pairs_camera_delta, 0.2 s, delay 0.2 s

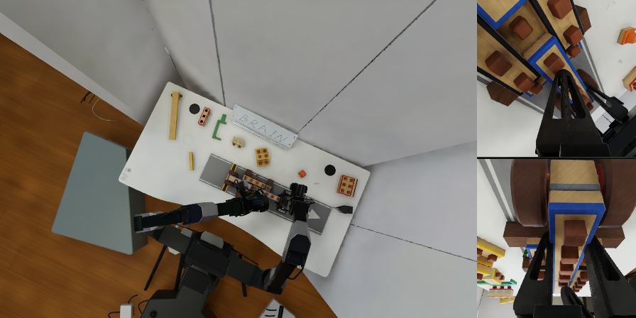R 198 201 1346, -29 -3 96, -40 91 -10, 31. L 111 167 1321, 46 -23 86, 68 -54 -50, 0. Camera 1430, 0 -11 -99

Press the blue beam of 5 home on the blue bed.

R: position x=+0 y=+0 z=+6 rotation rx=-0.2 ry=+0.0 rz=+0.0 grip=-31 | L: position x=-14 y=+8 z=+35 rotation rx=-1.2 ry=-3.9 rz=+1.1
